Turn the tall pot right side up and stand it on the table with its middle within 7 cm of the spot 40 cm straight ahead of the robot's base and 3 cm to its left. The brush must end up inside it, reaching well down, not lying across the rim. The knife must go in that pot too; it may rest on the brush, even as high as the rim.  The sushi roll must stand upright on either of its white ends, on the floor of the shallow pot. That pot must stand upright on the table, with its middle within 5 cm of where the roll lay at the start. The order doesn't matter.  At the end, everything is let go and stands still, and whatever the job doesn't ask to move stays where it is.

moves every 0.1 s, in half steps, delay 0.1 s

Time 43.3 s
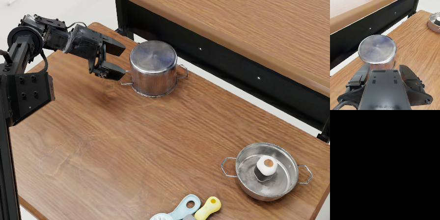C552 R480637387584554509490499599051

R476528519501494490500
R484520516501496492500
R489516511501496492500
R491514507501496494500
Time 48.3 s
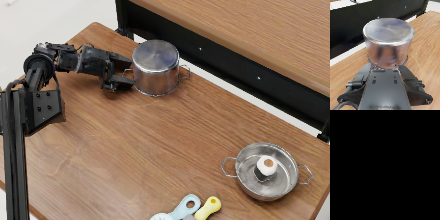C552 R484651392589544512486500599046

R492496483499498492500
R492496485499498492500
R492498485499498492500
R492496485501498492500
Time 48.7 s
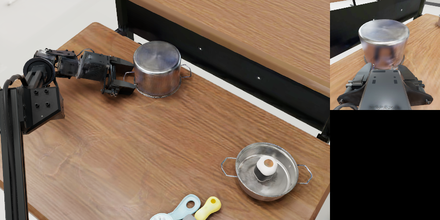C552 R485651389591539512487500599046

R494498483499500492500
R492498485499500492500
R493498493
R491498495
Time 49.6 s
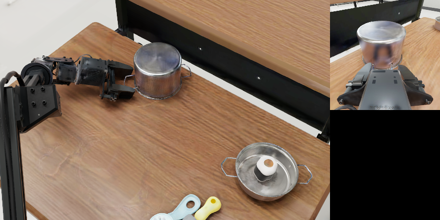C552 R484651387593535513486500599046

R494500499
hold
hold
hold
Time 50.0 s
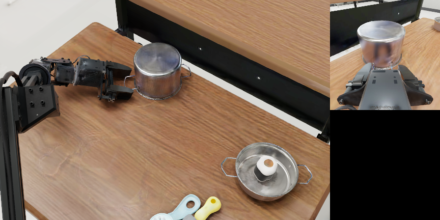C552 R484651387593535513486500599046

hold
R506502503
R511504505
R513504508
R517502510498500502500
R517502510
R513502507
R512502503
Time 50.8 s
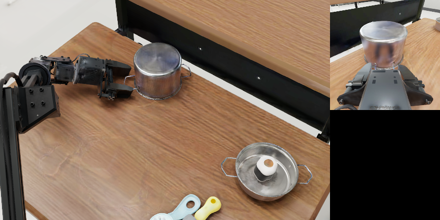C552 R484650388593535514485500599046

R510502503
R510500503
R510502503
R510502503
R506502501
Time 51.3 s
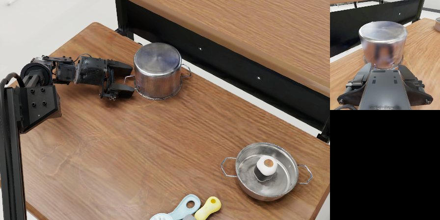C552 R484650388593535513486501599046

R504500502
hold
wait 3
R500502500500500500474
R500500500500500500474
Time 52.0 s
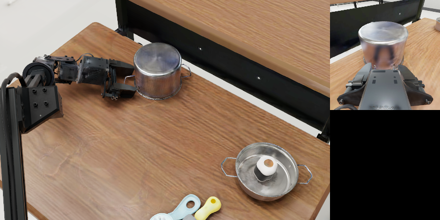C552 R485651388593535513486500599041

R500500500500500500484
R500500500500500500484
R500500500500500500484
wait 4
R498486498
R494470497
R492458497
R494448499
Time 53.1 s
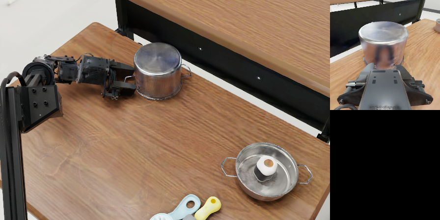C552 R485650388593535513485502599037

R494462501
R494480501
R494492499
R494494497
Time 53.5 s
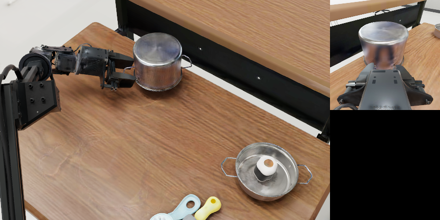C552 R485644388592535514485501599037

R494494497
R494492499
R496492500
R498494500
R498496500
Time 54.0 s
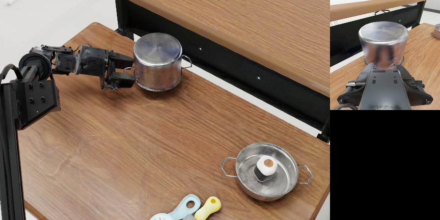C552 R485644388592535514485501599037

hold
hold
R502492498494500501490
R503484496488500501490
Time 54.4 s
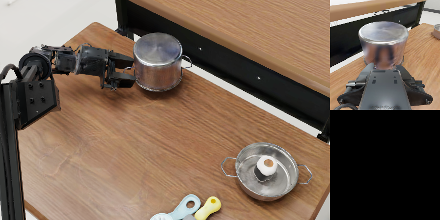C552 R485644388592536513485502599037

R507480493478498503490
R509480493468494504490
R511484489464494504490
R513486488464496504490
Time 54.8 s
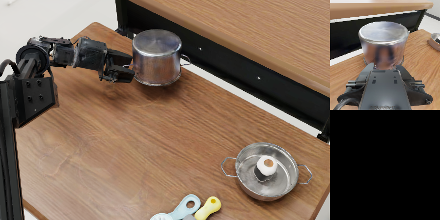C552 R485640387591540510480520596037

R517488488464496504490
R519488488466496506490
R519486488466496506490
R517486488464496504490
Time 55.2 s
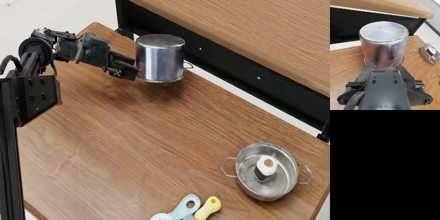C552 R487638384589545503474545585037

R519490488464496504490
R517490490466496504490
R517486490466496504490
R517486490466496506490
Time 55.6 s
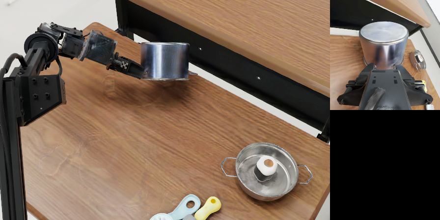C552 R489637381588546494469568567037

R517488490466496506490
R519488492466496504490
R517488490466496504490
R517490490466496504490
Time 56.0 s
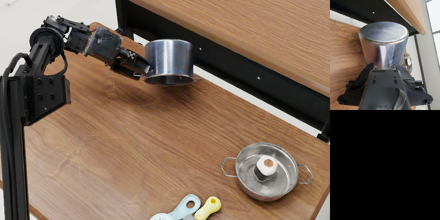C552 R492634379588546486464582544037

R517494490466496504490
R517494490466496504490
R517496488464496504490
R517498490464496504490
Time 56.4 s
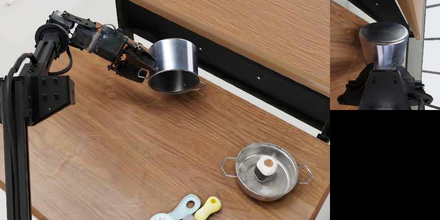C552 R494632376587544478460589519037

R517496490464496504490
R517496488464496504490
R517496488464496504490
R519496490464494502490
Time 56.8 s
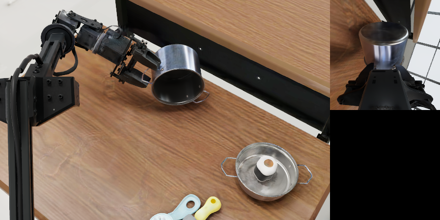C552 R496631374586541469455589492037

R519496492464494500490
R519496490464494500490
R519496490464494502490
R519498488464494502490
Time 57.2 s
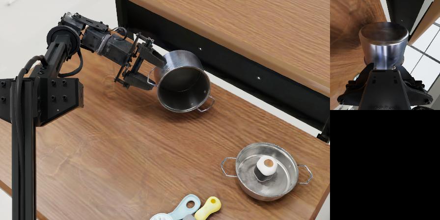C552 R498629372587535465454583469037

R519498488464496500490
R518500486460496501490
R519500488462494503490
R518502486462494503490
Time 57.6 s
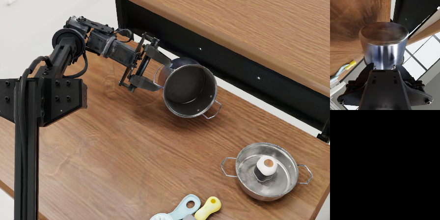C552 R501628370588527461454568443037

R518500486462494501490
R519498488460494501490
R519498488462494503490
R517500488462494503490
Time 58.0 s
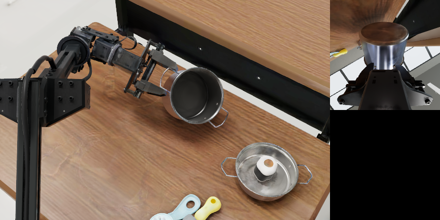C552 R503628368590519460456550425037

R517502488462494503490
R517500488464494502490
R519504488462494503490
R519506490462494503490
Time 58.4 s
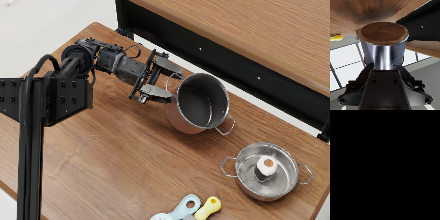C552 R506628365591509460459522412037

R517512490466494502490
R513514492472494501490
R510528497482496502490
R506542501492496501490
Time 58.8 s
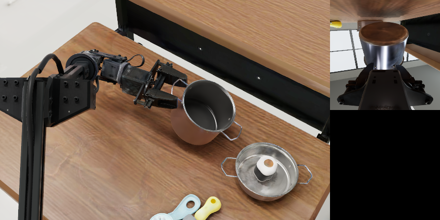C552 R508629363592502461461503408037

R506530501
R497528504
R489528507
R487530508
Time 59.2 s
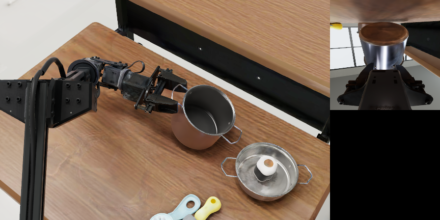C552 R508632363592500461461501408037

R489532507
R491530505
R490530503
R490532503
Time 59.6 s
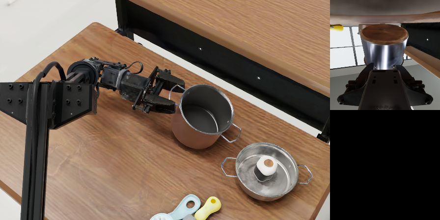C552 R507634363592499461461501408037

R491534505
R494530503
R494528501
R494528503
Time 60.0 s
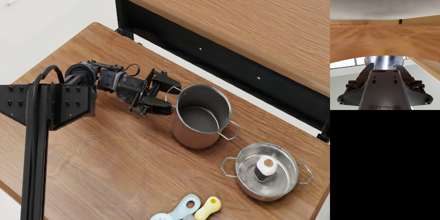C552 R505635364592498461461501408037

R496528500498498504516
R496524500498498504516
R498520500498498502512
R498512502
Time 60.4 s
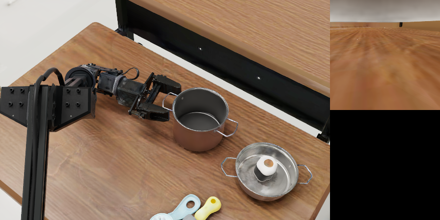C552 R505638364592499461461500408050

R498512502
R498512502
R498510502
R500506502
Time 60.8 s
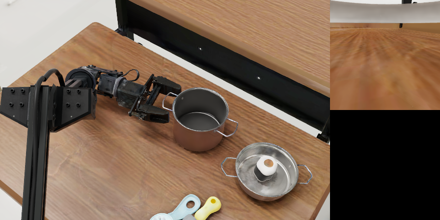C552 R505639364592499461461499408051

hold
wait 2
R483496506
R467492512
R460484515
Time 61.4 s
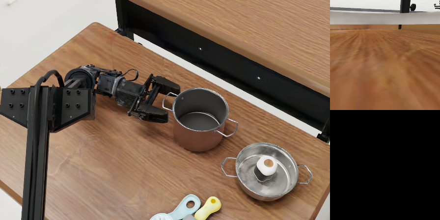C552 R504639365593501462462501407051

R457480513500498502500
R469470498509502509500
R482460484518508514500
R497450474524514515500
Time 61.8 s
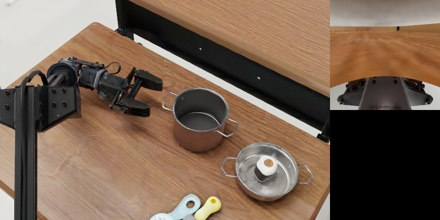C552 R496637366592507462462502408051

R504452467526518517500
R512460462526520517489
R518468462524522517489
R523474459524526515493
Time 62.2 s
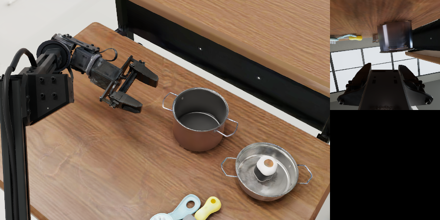C552 R494629361585526455451513414044

R527480460524528515500
R527484460522530513500
R527486460522530511500
R529490460520530512500
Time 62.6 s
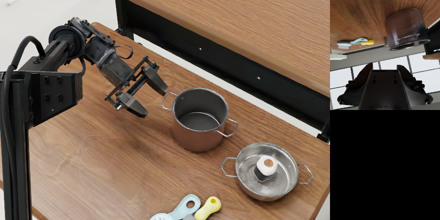C552 R497627354574542447436520426040

R529492460520532512500
R527496460519534510500
R527496460519534510500
R528498462517536510500
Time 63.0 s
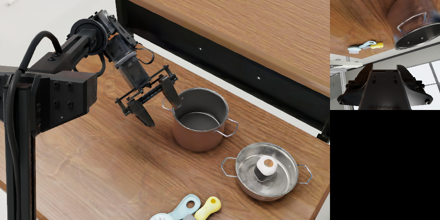C552 R501626347555558439418523448040

R528500462515536508500
R528504464515536506500
R528504464515536506500
R528504464513538508500
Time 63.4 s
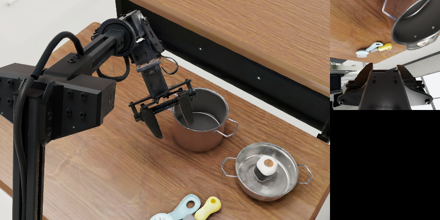C552 R505628341535568436406522472040

R528504464513538507500
R526506467513538505500
R524508465511538507500
R522508467511538507500
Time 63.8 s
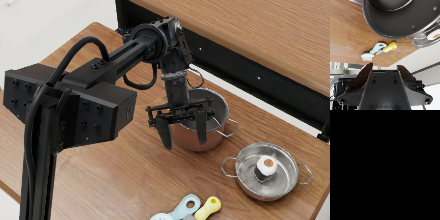C552 R508629336517575436402519496040

R522508467509540505500
R524508467509540505500
R522510469509538505500
R522512469507540505500
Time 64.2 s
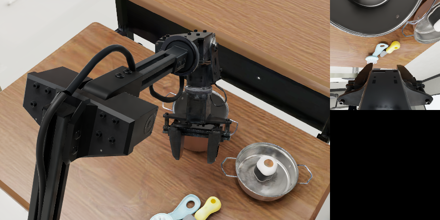C552 R512632331495581441405513527040

R521512471507540505500
R521514471507540505500
R519516472505540507500
R519518472505540507500
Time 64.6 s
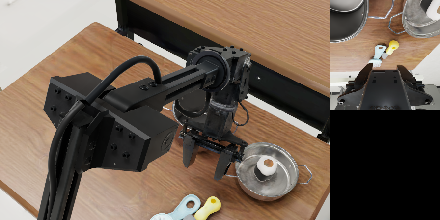C552 R514634328479584449413508549040

R517520474503538508500
R511512478501524506500
R510514483500520504500
R507516487501524506500
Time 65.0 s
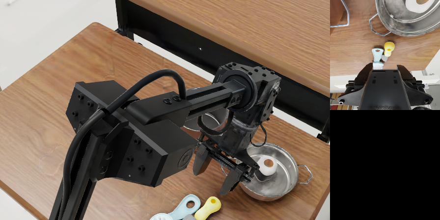C552 R517637325465584459427503568040

R506516483499522506500
R506512485498514504500
R505510487498512504500
R503514490498512504500
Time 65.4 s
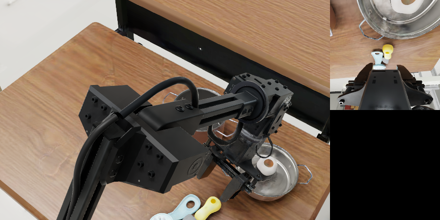C552 R518639324458583464436500577040

R505516489498512504500
R505514489498510504500
R503508490498506504500
R503502492
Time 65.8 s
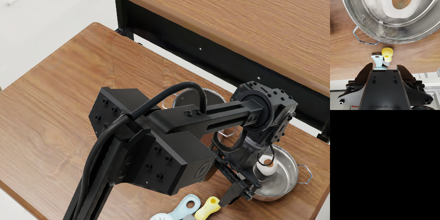C552 R518642323453582467441499581040

R503500494
R503500494
R501500492
R501500492
R503500496
hold
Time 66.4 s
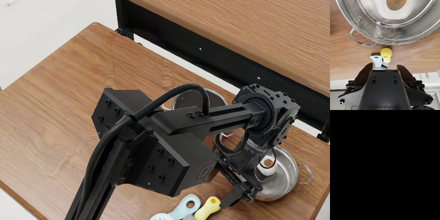C552 R519642323452582467442499581040

hold
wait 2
R496514500
R494526499498498500500
R496522498
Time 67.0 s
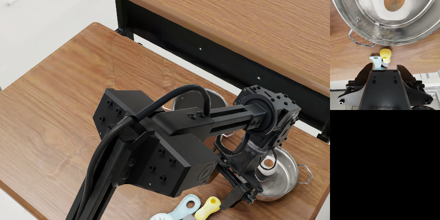C552 R519642323452582468442499582040

R496520500
R496520502
R496520502500496500500
R496516500
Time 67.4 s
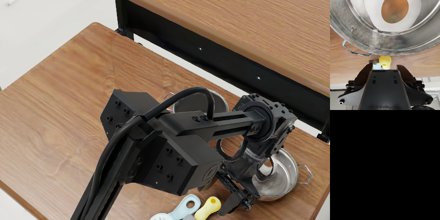C552 R518647322452581467443499582040

R496514502
R496516500
R498512500
R498508502
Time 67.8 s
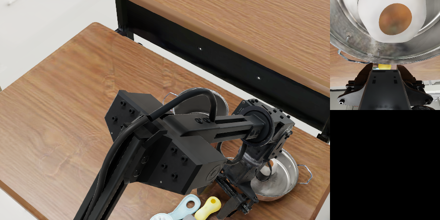C552 R518649322452581467443499582040

R498508502
R498506502500496498469
R500504502500496498469
R500502502500498498482
